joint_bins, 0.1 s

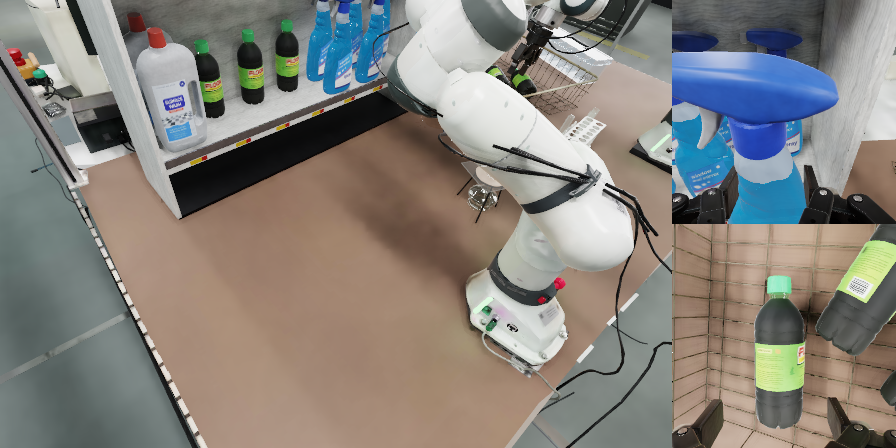R joints 30 13 -10 -128 31 146 -1, 525 -294 131, 3 28 -96, -6 -96 -28, 88. L joints 40 59 -99 -119 120 104 -89, 634 173 380, 87 -3 -50, -4 -100 -1, 54. Camera -58 1145 768, 47 -47 -75, -63 -77 9

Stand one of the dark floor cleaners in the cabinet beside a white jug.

128 131 129 129 129 130 128 255 128 128 128 128 128 128 128 42
